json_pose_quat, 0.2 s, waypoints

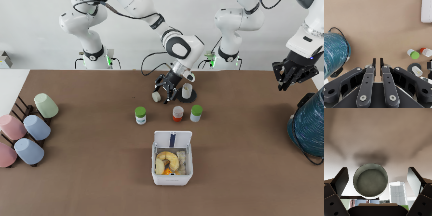R 354 -14 16, 36 -52 -77, 83 56 1, 88. L 590 382 374, 3 1 -100, -14 -99 -1, 12. Camera 1058 -30 889, -59 3 -81, 1 100 2
{"right": {"position": [0.354, -0.014, 0.016], "rotation": [0.300, 0.445, 0.830, -0.155], "gripper": 0.088}, "left": {"position": [0.590, 0.382, 0.374], "rotation": [0.004, -0.997, 0.071, -0.015], "gripper": 0.012}}

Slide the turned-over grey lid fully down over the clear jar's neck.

{"right": {"position": [0.352, -0.033, 0.043], "rotation": [-0.057, 0.468, 0.881, 0.029], "gripper": 0.087}, "left": {"rotation": [0.005, -0.997, 0.070, -0.017]}}
